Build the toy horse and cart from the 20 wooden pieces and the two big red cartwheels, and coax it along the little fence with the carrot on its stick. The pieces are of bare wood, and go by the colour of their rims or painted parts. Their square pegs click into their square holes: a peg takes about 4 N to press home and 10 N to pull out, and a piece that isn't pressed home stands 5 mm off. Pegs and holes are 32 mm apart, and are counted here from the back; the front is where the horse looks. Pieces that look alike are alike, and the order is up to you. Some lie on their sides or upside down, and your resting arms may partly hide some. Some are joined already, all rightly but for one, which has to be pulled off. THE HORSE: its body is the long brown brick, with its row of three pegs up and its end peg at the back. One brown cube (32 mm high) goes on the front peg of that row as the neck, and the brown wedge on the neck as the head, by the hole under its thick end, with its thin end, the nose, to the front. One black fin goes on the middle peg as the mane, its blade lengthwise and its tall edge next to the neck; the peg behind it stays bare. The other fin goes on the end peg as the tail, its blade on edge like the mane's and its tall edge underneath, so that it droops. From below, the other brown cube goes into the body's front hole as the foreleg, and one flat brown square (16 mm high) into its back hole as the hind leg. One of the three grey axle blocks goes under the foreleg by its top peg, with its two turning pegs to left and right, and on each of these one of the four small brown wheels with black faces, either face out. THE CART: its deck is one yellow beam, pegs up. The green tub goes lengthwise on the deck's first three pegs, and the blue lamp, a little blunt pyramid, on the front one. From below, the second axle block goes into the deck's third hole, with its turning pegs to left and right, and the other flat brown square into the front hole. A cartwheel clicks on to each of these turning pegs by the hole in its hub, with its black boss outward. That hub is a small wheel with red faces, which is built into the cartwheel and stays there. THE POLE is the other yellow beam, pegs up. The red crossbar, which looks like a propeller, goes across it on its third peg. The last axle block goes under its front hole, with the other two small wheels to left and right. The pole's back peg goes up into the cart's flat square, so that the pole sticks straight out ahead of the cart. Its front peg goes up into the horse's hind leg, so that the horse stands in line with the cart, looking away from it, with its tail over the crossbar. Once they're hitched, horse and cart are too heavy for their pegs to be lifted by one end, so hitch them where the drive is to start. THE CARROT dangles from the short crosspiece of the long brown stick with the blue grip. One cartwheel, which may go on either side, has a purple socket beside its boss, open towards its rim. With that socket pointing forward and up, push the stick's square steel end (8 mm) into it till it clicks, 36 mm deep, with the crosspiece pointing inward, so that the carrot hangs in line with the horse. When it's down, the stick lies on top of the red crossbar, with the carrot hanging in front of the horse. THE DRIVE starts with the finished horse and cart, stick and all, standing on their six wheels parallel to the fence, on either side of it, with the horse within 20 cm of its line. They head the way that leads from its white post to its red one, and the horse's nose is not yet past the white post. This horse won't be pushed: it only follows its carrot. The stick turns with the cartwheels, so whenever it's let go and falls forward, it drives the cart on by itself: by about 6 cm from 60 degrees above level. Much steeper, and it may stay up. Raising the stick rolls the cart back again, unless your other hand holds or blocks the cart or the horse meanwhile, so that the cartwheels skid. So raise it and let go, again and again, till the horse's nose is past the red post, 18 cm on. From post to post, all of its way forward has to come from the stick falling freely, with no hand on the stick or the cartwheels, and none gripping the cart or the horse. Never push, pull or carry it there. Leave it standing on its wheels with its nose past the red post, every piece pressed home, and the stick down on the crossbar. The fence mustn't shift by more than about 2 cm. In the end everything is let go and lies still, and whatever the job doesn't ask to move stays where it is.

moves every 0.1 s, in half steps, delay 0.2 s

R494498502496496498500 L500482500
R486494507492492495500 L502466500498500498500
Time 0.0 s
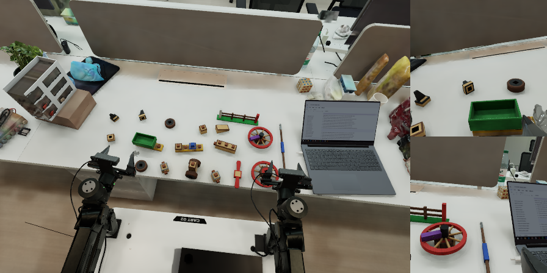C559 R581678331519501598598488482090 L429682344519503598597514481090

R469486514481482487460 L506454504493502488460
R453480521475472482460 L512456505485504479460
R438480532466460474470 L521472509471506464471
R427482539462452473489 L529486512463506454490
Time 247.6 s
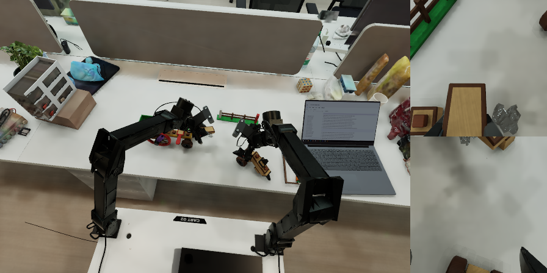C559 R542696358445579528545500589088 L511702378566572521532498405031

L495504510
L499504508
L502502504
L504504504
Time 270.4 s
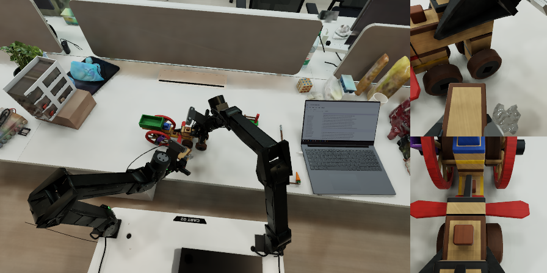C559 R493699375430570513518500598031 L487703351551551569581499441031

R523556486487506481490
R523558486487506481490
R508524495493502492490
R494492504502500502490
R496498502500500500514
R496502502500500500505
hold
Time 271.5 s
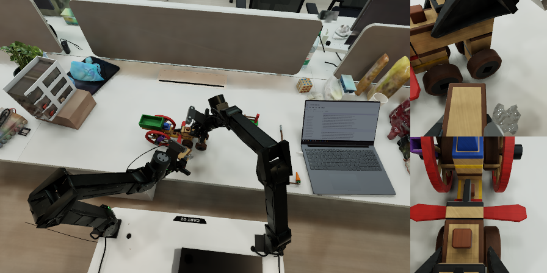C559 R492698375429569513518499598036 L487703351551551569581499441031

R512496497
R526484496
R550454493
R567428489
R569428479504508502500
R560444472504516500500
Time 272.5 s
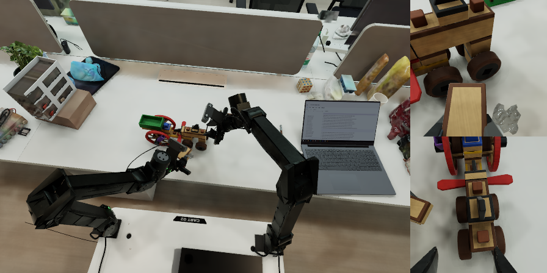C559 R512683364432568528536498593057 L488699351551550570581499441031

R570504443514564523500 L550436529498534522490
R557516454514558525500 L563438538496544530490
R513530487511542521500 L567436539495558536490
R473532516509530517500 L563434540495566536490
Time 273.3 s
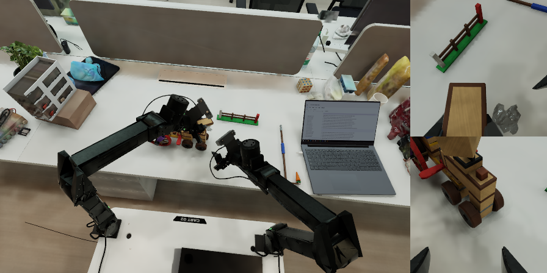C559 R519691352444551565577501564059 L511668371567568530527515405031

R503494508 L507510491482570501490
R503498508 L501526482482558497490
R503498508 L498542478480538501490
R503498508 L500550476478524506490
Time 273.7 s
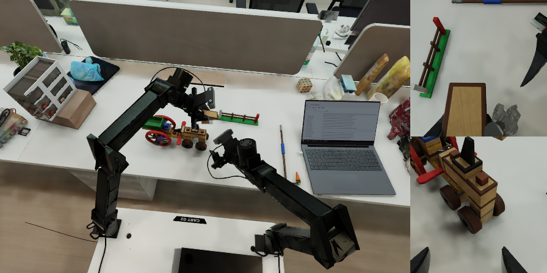C559 R518691352444551566577501564059 L513669374571571500492508401031

R502496506 L502538476484514505490
R500498504 L502520478490508501490
L501504486494504496490
L497500492496502496490
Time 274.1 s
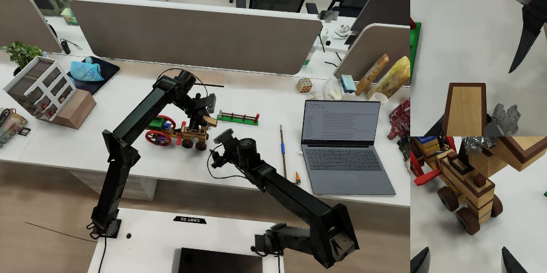C559 R519690353445551567577500563059 L514679373567573488483500401031

L494494494498502494490
L494492494
L497490492496502496490
L499488488496502496490
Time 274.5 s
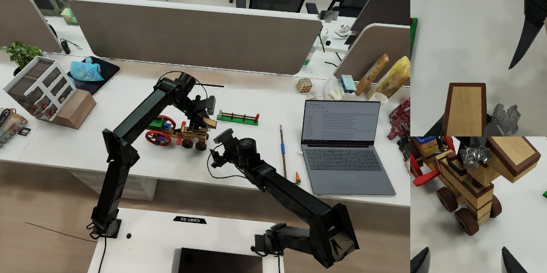C559 R519690353445551567577500563059 L513680373567573489483500401031

L499490486496502496490
L499492486496504496490
L501490488496504496490
L499490490
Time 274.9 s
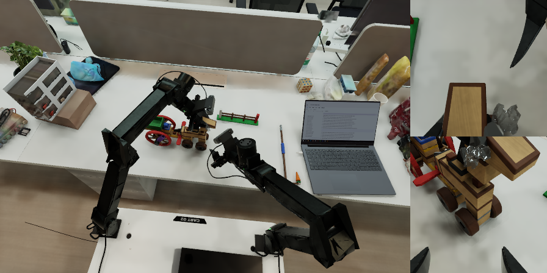C559 R519690353445551567577500563059 L513680373568573489483500401031

L500496494
hold
hold
hold
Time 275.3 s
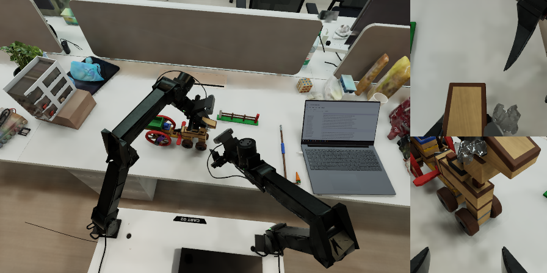C559 R519690353445550567577500563059 L513678372568572487482499402031

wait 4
L496504502
L490504503500498498490
L488504503
L490496505
L496492502
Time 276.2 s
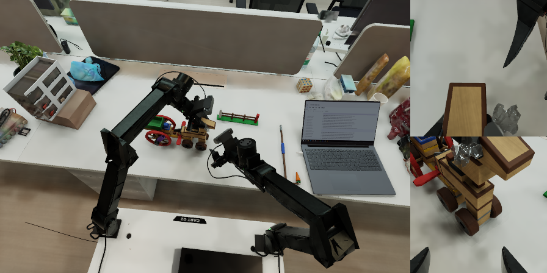C559 R519690353445550567577500563059 L511680372568572486483497402031

L500496498
L502504498
L502510500
L502508500
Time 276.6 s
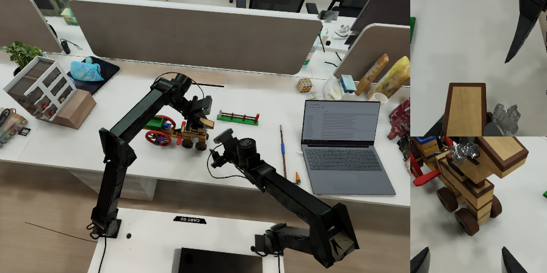C559 R519690353445550567577500563059 L511681373569571486483498401031

L502502500
L500498500
L500498500
hold
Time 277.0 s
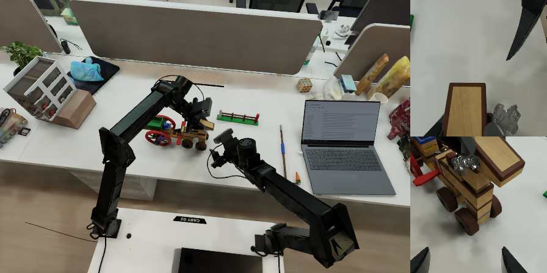C559 R519690353445550567577500563059 L511683373569571487483498402031

L500498500
L500498500
L500500500
L500500500
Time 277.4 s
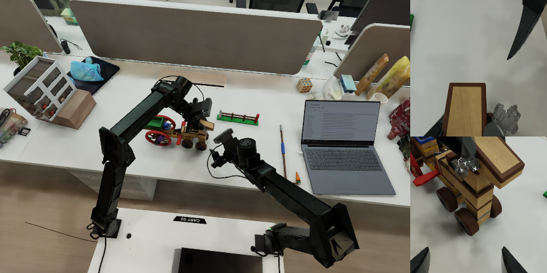C559 R519690353445550567577500563059 L511683373569571486483498402031

L500498500
L500500498
L502502496
L500504500
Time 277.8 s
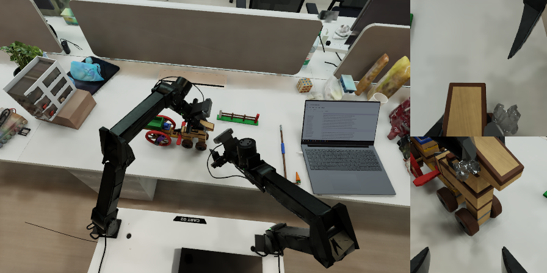C559 R519690353445550567577500563059 L511684373569571487483499402031

L498506504
L494522500499498508490
L490538499497498512490
L484548497495496516490
L478556498493496521490
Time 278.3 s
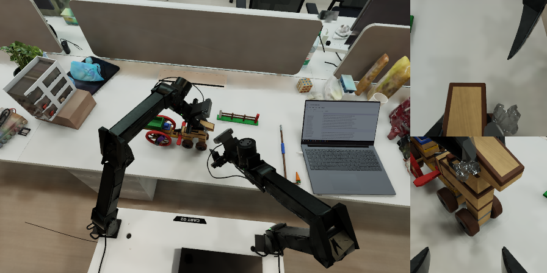C559 R519690353445550567577500563059 L511684373570570487482499402031

L480548497493496521490
L480544495493496519490
L480544497493496519490
L480544497493496519490
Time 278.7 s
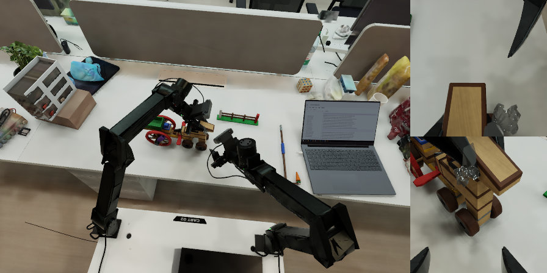C559 R519690353445550567577500563059 L511685372570571486482499402031

L480544497493494519490
L482544495493494519490
L482544497493496519490
L480544497493496519490
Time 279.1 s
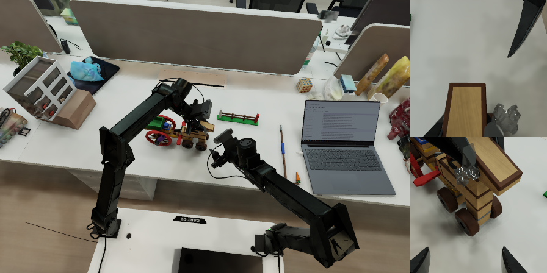C559 R519690353445550567577500563059 L511685372570570486481499402031

L480544497495496518490
L482544497495496518490
L480544497493494519490
L492518499499496508490
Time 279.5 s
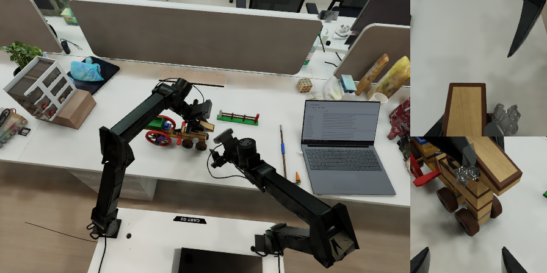C559 R519690353445550567577500563059 L511685372570571486481499402031

L502492500502500500490
L500496500502500502516
L500500500502498502516
L500500500500498502513
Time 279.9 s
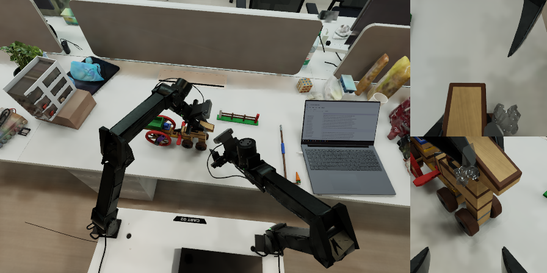C559 R519690353445550567577500563059 L511685372569571486482499402033

hold
hold
hold
hold
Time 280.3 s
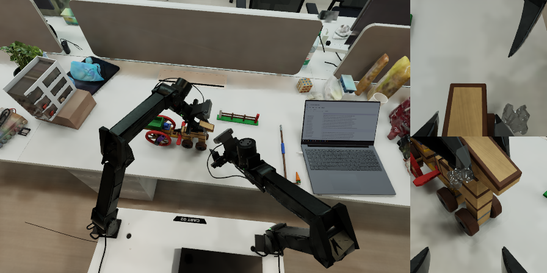C559 R519690353445550567577500563059 L511685373569571487482499402045

R506502502496506504500 L490494503
R512504503492510507500 L482484503
R529510510481522515470 L466468508
R541516513472534524470 L457456509
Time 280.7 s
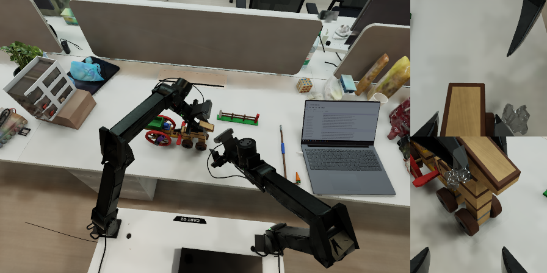C559 R519690354446550567579503561059 L510684372569571486482498402045

R551520513462544533482 L462462507
R557522514458550537500 L476476500
R561522512459552539500 L492490495
R561522512461554541500 L498498496
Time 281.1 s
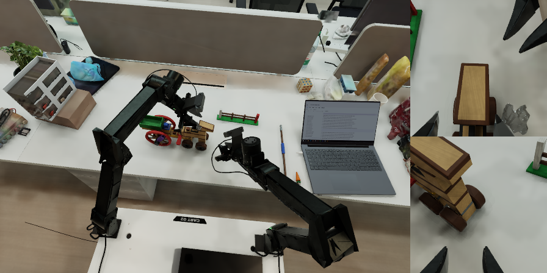C559 R530693357456556570589532531029 L503677374568572488484499401045

R561522508461556543500
R561522506463556543500
R560520504465556543500
R558520504467558542500
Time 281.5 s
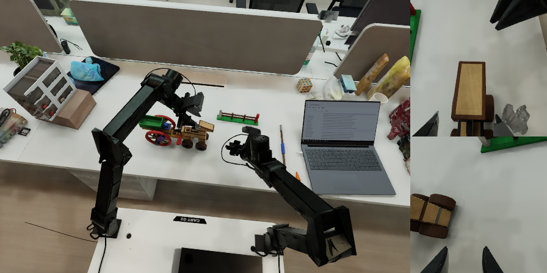C559 R540696359464561570583555494029 L503677374568572488483499401045

R558520500467558542500
R560520498469560542500
R560520496471560542500
R560520494471560542500
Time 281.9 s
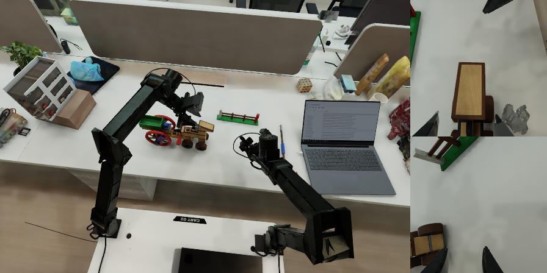C559 R553700360475567569552570451029 L503677374569571487483499401045

R560518492473562542500
R557520488475562542500
R557520486475562542500
R557520484477564542500
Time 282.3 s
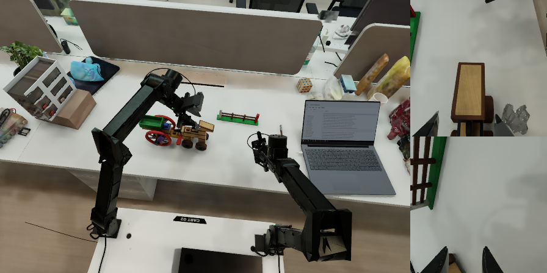C559 R563702360482572567514569429029 L503677374569571487483499401045

R555520482479564542500
R555518480479564540500
R555518478481566539500
R552520476481566539500
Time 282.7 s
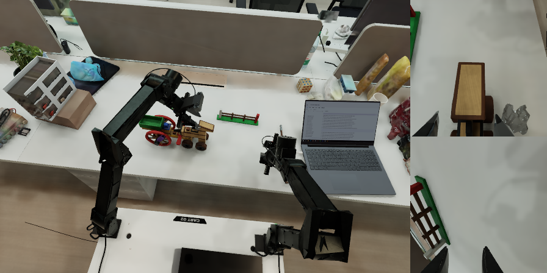C559 R574705357490577564467558425029 L503677374569571487483499401045

R550520472483568539500
R550518470483568539500
R550518468485568539500
R548516469487568537500
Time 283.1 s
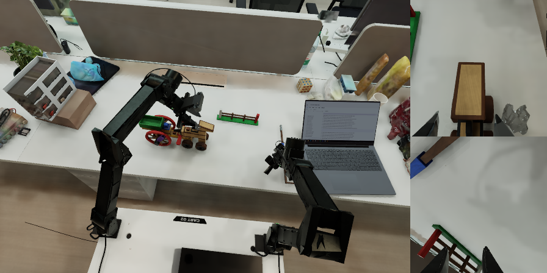C559 R584708353497581559426538444029 L503677374569571487483499401045

R544518467487568537500
R544518465487570537500
R540516465488564533500
R534514466490558531500
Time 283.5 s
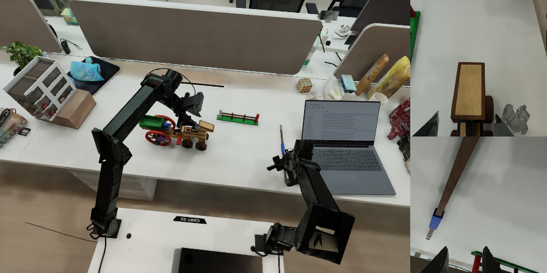C559 R593710349502584554403515481029 L503677374569571487483499401045

R522512472492542523500
R513510481493528515500
R505508488495514508500
R501506490496506504500
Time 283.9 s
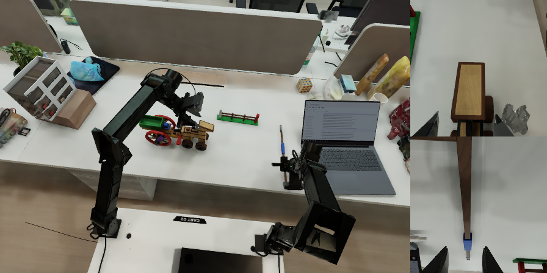C559 R598711345505587550400500510029 L503677374569571487483499401045

R499506490
R497506492
R497506492
R497506492
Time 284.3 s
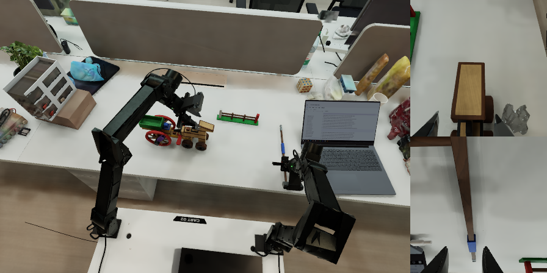C559 R599711344505587549401500512029 L503677374569571487483499401045

R497504492
R500504494
R500502496
hold
hold
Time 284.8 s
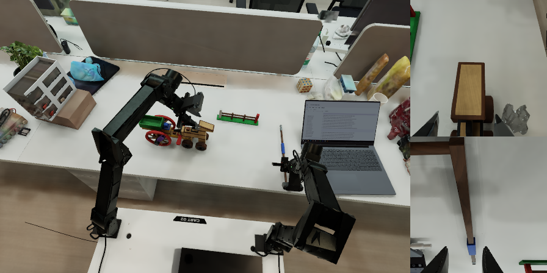C559 R598712344505588548401499512029 L503677374569571487483499401045

hold
R500510506
R501522514
R503532520
R504534524
R504526522
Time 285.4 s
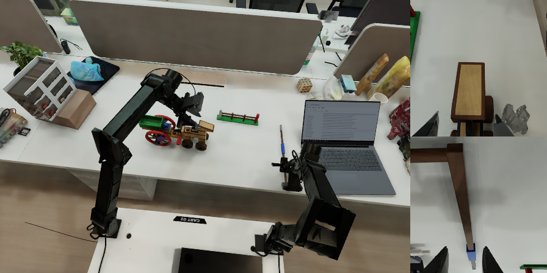C559 R598716345504588547401499512029 L503677374569571487483499401045

R503520518
R503512514
R501508508
R500502504
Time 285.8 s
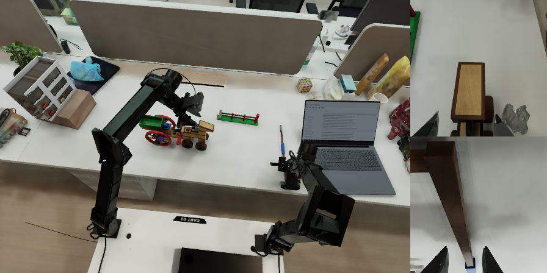C559 R599720348505588548401499512029 L503677374569571487483499401045

R500500502
R500500502500500498470
R500500502500500498470
R500498502500502500485
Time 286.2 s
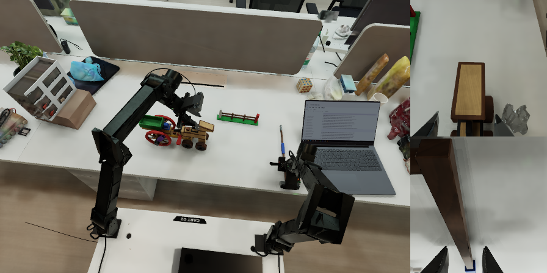C559 R599720348505588548401499512015 L503677374569571487483499401045

R500498502500502500493
R500500502500500500493
R500500502500500500493
hold
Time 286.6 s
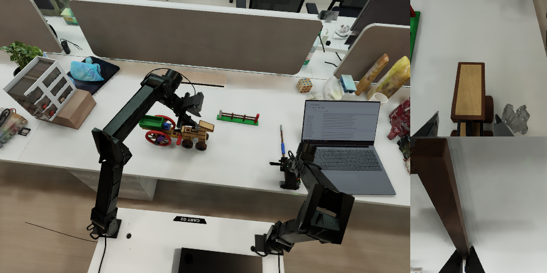C559 R599720348505588548401500512007 L503677374569571487483499401045

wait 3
R500482500
R500466500
R496450502502498500493
R492448503502496500493
R481440511502490498493
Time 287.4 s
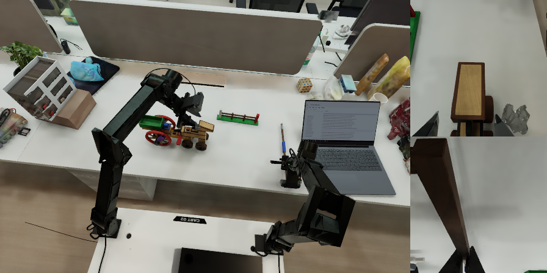C559 R599714349506587548401500512007 L503677374569571487483499401045

R473434518502486498493
R459418521502480496493
R449408520502476496493
R443404512502472496493
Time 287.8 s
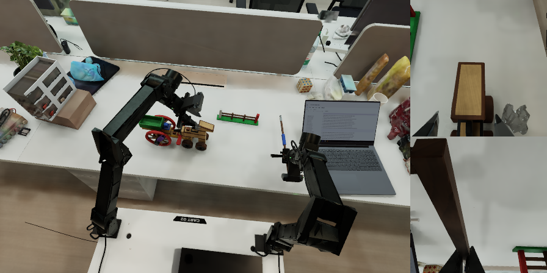C559 R594702353503587550400501504007 L503677374569571487483499401045

R438406504500472496493
R431410493500470496493
R427412487500468496493
R422416477498466496493 L497490492502502500500
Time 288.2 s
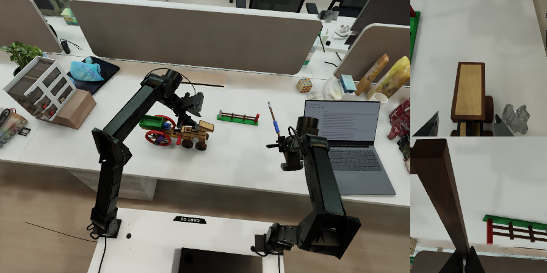C559 R583683356496585552401504486007 L503677374569571487483499401045

R418420472496464496493 L493482486504504500500
R413432464494460496493 L478464465508506503481
R409442462492456495493 L464448446511508507481
R401462461488450495493 L449474423509514517490
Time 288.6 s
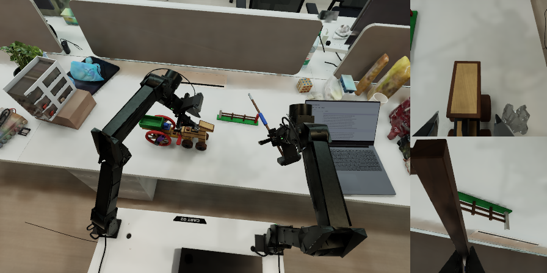C559 R564665352485586548408506460007 L500674370568572486480500402033

R395474459485448493493 L437514408504518526500
R393502463481446491493 L440550418496518526500
R394522469479446489493 L451562435494516523500
R400544475479450489493 L469556460497512516500
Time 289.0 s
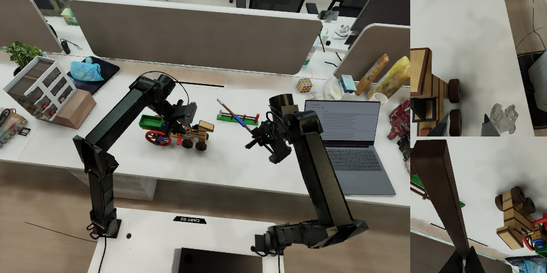C559 R546661346476590536425505435007 L491675355557579480472496404028

R404556479479454489493 L482540475501508510500
R413566482481458489493 L497524488504504504500
R417572482481462489493 L506518496
R429568483485468491493 L506508500
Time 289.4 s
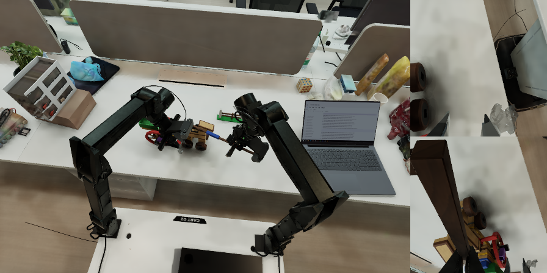C559 R527672343475596514448499414007 L487685348550582474467490406028

R441564482487472493493
R461544487492482495493
R475530490494488496493
R490512495496494500493
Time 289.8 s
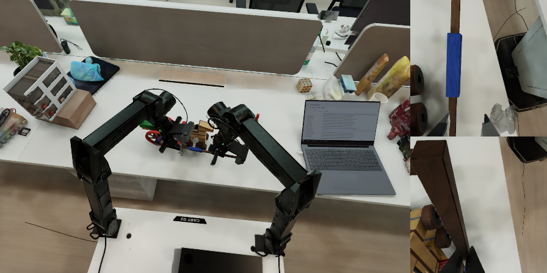C559 R514685340480598501465494407007 L488686348550582474466492406028

R498504496
R502500496
R502500496
R502500496
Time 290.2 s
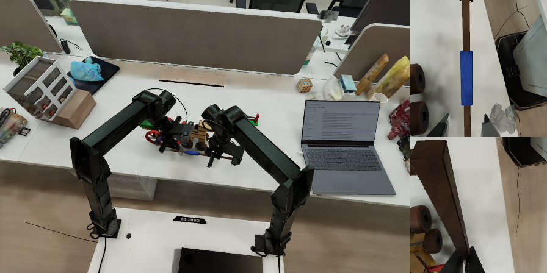C559 R513686340480598500466493406007 L488686348550583475466492406028

R502500496
R502500496
hold
hold
hold
